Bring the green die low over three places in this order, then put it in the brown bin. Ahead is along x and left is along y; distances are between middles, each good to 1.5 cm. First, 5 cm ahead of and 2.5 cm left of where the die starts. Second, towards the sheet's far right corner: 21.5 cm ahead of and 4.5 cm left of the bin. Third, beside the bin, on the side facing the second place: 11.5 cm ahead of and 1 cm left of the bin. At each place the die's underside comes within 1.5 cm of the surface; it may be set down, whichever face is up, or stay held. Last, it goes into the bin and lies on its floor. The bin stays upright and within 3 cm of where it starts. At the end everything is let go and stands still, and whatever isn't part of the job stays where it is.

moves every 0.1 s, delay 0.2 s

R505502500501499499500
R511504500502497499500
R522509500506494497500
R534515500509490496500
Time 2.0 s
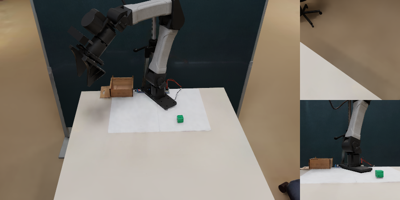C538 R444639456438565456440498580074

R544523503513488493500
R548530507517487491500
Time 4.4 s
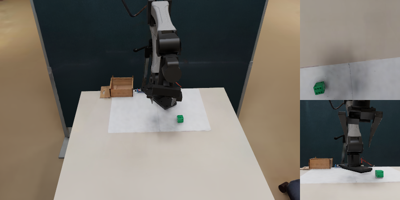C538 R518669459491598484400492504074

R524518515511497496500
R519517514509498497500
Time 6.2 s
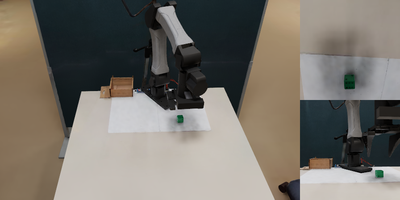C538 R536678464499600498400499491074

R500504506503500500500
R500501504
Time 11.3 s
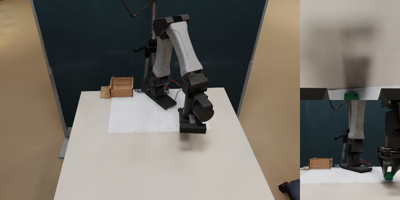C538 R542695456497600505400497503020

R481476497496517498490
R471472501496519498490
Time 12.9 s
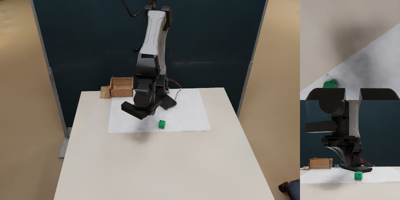C538 R508685462499600505418497558000

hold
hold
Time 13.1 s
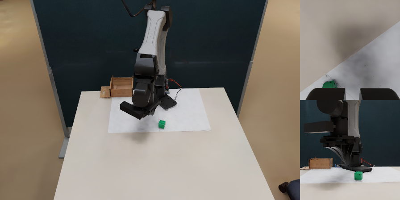C538 R507685462500600505419497559000

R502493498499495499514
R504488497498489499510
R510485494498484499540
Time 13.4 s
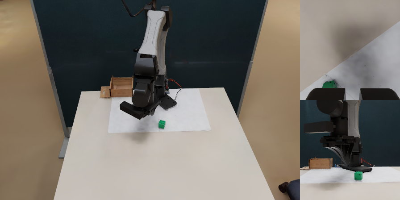C538 R507685462500600505419497559000

R514485491497483499533
R515487490497484499525
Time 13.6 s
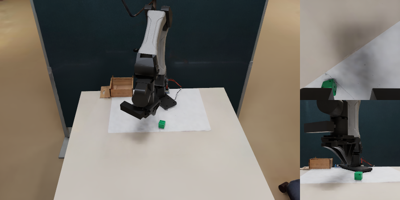C538 R508684462500600506417497556018

R513489492497487499500
R511491494498490499500
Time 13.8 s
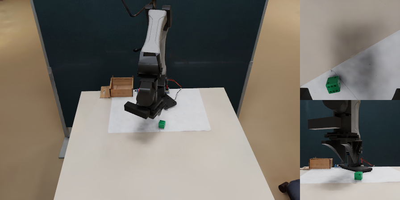C538 R510682461499600504413497549046

R508492495498493499500
R508494494498493499526
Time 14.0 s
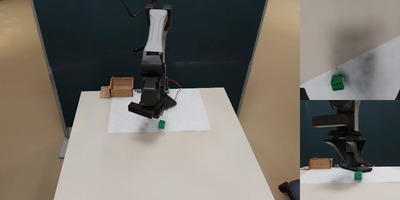C538 R511681460499600504410497544047

R508494493498492498526
R510495493498491498516
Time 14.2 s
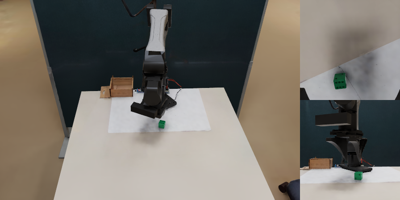C538 R512681460499600504409497541052

R511495492498490498500
R509495493498492498500
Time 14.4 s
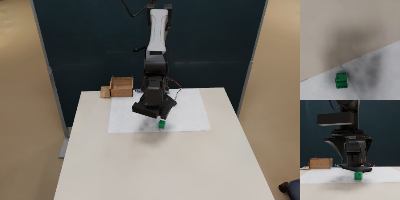C538 R513681460499600504408498538075

R506495494498495498500
R504495495498497499500
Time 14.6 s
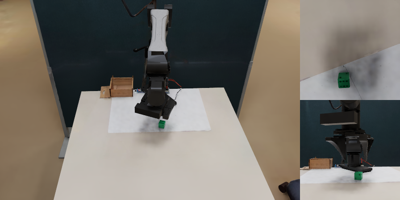C538 R514681459499600503406498535074

R503496496498497499500
R503496495498497499500
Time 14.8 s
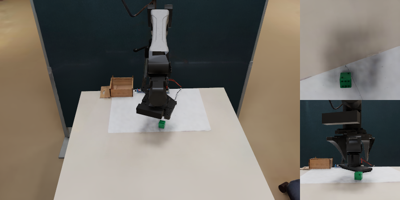C538 R515681459499600503406498533074

R503496495498498499500
R503496496
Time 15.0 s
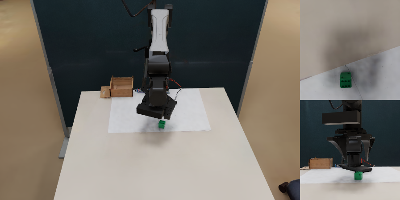C538 R515681459499600503406498533074

R502497498
R502499500
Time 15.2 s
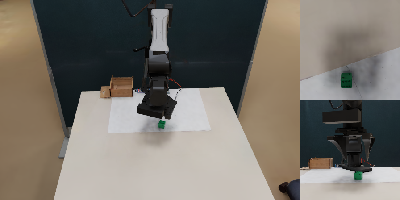C538 R515680458499600502405499532074

hold
hold
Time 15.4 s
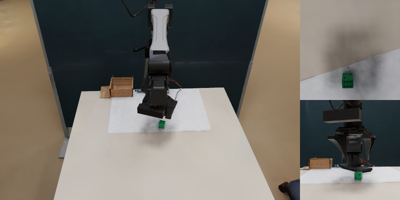C538 R516680458500600502405499532074

hold
hold
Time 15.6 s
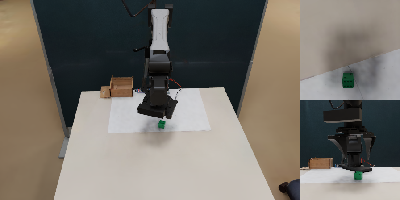C538 R516680458500600502405499531074

hold
R501502499500500500492
R503505499500500500492
R504512499500500500492
R505519499
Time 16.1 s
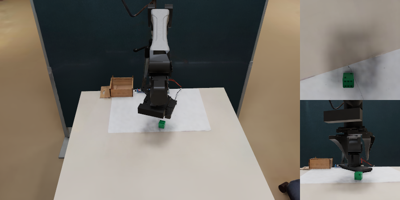C538 R516680458500600502405499531066

R504528500500502500489
R503531501501503500500
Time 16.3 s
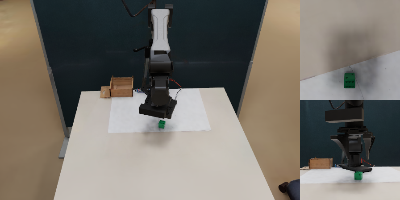C538 R517680457500600501405500530060

R502530500501503500495
R501521498
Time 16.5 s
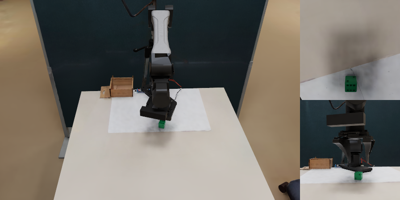C538 R517684458500600501404500530053

R501518498
R501517499
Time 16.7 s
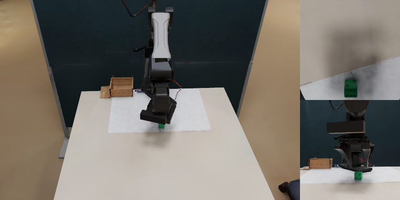C538 R517687458500600502405499530053

R501518501
R501518502
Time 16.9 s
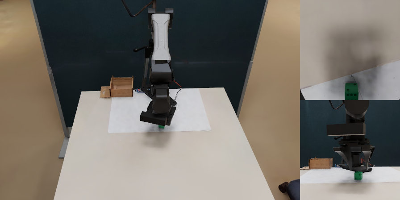C538 R517689457500600501405500530053

R501515502
R500515502
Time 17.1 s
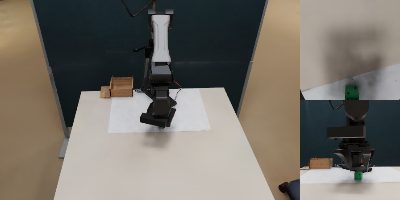C538 R517690457500600501405500530053

R500515503
R501514504
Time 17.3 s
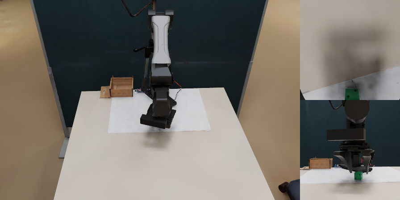C538 R517692457500600500405500530053

R500512504502502500482
R500509504502502500482
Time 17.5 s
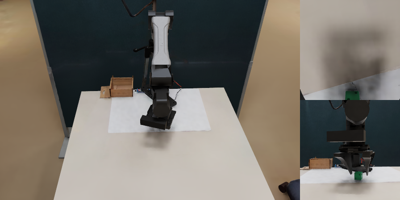C538 R517693457500600500405500530053

R501508504502502500494
R500508505502502500507
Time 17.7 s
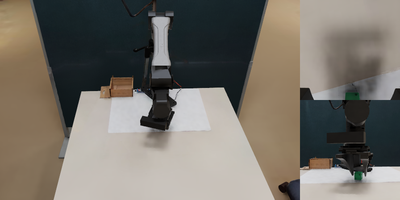C538 R517694457500600500405500530034

R501508505
R500506505
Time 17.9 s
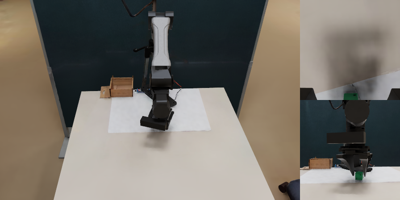C538 R517694456500600500405500530036

R500504503
hold
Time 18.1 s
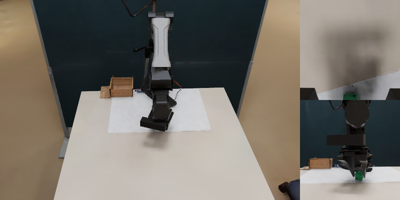C538 R518695457500600501405500531035

hold
R500500500500500500464
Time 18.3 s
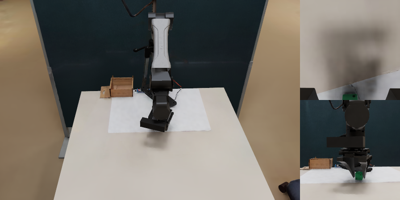C538 R518695458500600502405499532035

R500500500500500500464
R500500501500500500478
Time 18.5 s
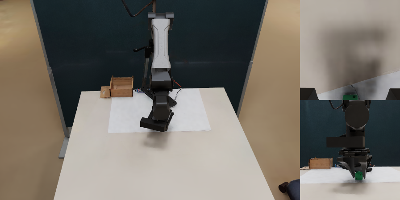C538 R518696458500600502405500532029

R500500501500500500480
R500500501500500500480
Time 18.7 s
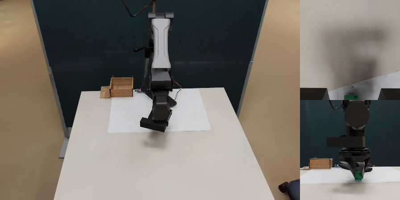C538 R518696458500600502405500532020

R500500500500500500480
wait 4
R498495501500503500490
R496491502500506500490
R488483504500513500490
R481476506500519500490
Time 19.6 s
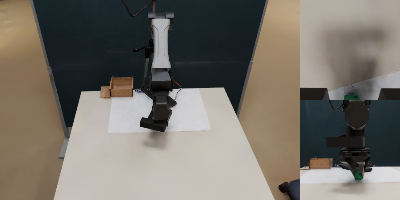C538 R518696458500600502405500533020

R471472507499523500490
R465472508499523500490
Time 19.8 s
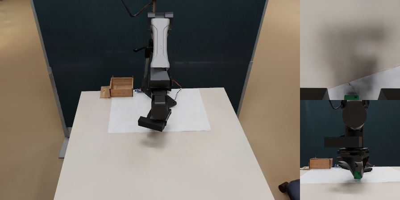C538 R516694459500600503408499538020

R470477506498518500490
R468482507499516500490
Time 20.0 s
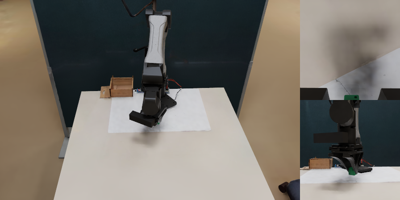C538 R511691461501600503414499550020

R466487509499515500490
R465489507498514501490
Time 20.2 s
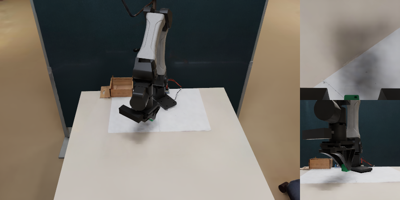C538 R506689462501600503421499561020

R462494507497515501490
R465498505497513502490
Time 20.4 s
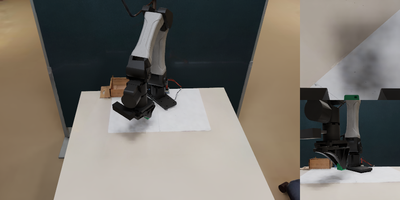C538 R501688464502600504427499569020

R467500503497511502490
R475501500498507502490
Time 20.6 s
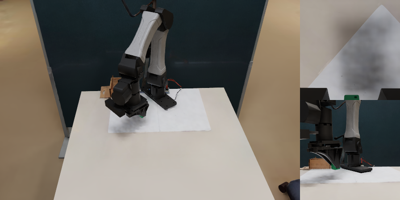C538 R496688467503600504435499576020

R480504499498506502490
R483505498498507502490
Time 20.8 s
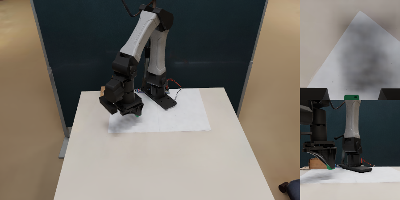C538 R491689468503600503441499581020

R483506498498508502490
R486507499499508502490
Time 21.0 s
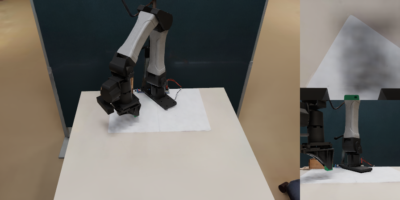C538 R489690468503600503444499583020

R489507500499507501490
R492505500499506501490
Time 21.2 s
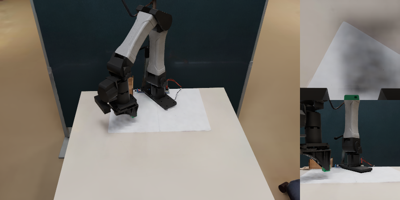C538 R487691468503600502447500585020

R492505500500506501490
R493506499500506501490
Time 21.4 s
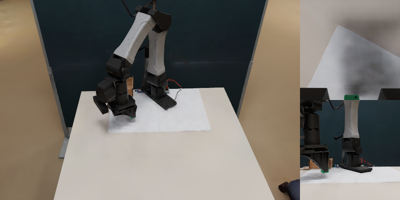C538 R486692469503600502450500587020

R493508500500506501490
R494506500500505501490
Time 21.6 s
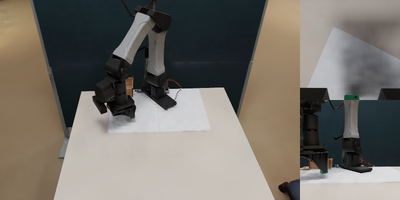C538 R485693469503600502453500588020

R495503500500504501490
R495501499
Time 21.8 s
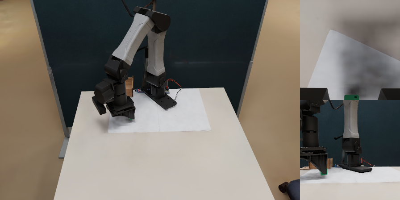C538 R485694469503600502455500589020

R496500499
R496500500
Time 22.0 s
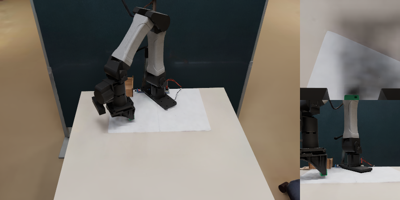C538 R485695469503600502456500590020

R497500500
R497500500
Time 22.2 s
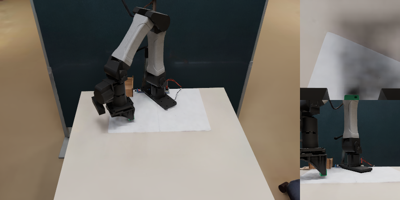C538 R484695468502600501457500590020

R497499500
R498499500
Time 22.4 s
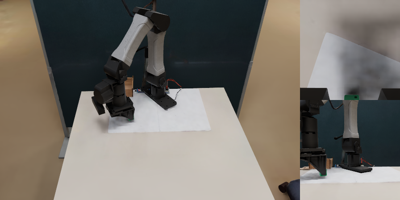C538 R484695469503600502457500590020

R498499499
R499499499
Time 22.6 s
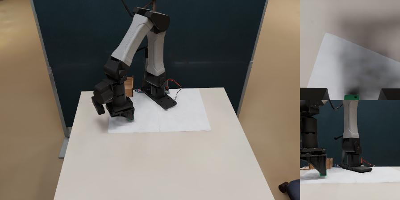C538 R484695469503600502458500591020

R499499499
R499499499
R499499499
R499499499
hold
R499499499
R498493502499502500490
R497488504499504500490
R492481516500509500490
R490475527499512500490
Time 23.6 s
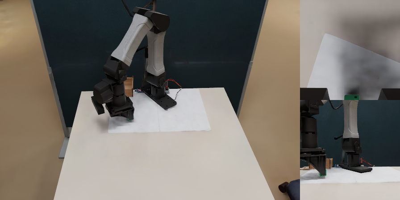C538 R484695469503600502458500591020

R488479537500513500490
R489487542500510500490
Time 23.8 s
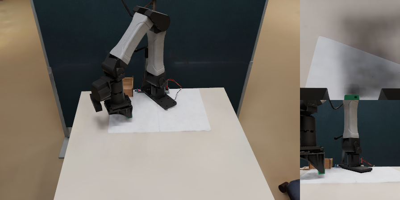C538 R482692471502600501464500593020

R491495543501507499490
R493508542501507498490
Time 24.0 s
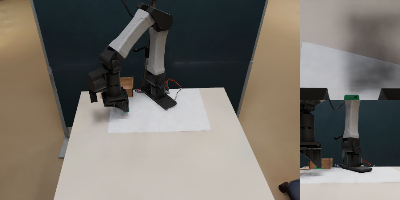C538 R478689476501600500474500596020

R495518541501507498490
R500517527501503498490
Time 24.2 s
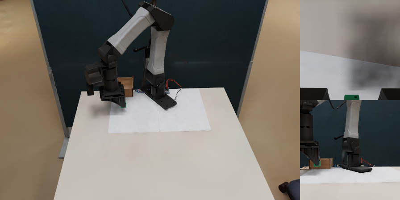C538 R475688483501600500481501598020

R500516516500501499490
R499517508500501500490
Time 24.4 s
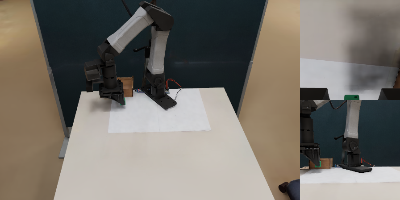C538 R474690489503600500488500599020

R501515505
R503511504
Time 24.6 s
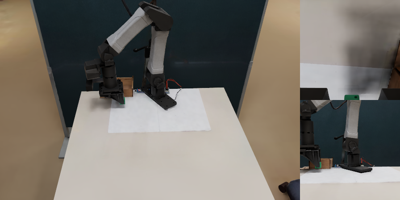C538 R474692492502600501489499599020

R503499502
R504491502499501499490
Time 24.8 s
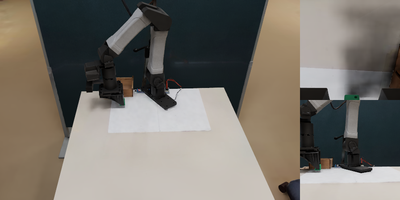C538 R473694492502600501490499600020

R505476506499502499490
R503462510499503500490
